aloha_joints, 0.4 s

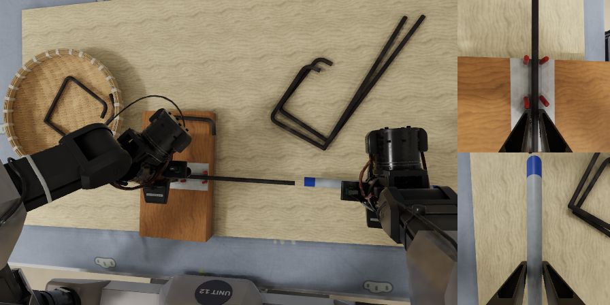R joints 2 94 -34 10 0 -85, 227 -324 75, -1 0 -100, 100 -7 -1, 18. L joints -46 125 -91 50 7 48, 251 59 78, -18 0 -98, -98 6 18, 8. Camera 297 -206 736, 0 22 -98, -2 -97 -22
[-0.806, 2.178, -1.595, 0.865, 0.114, 0.844, 0.09, 0.032, 1.647, -0.590, 0.182, 0.002, -1.475, 0.19]

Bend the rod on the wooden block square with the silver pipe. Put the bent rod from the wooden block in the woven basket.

[-0.806, 2.178, -1.595, 0.865, 0.114, 0.844, 0.00, 0.209, 1.664, -0.593, 0.170, -0.043, -1.309, 0.00]
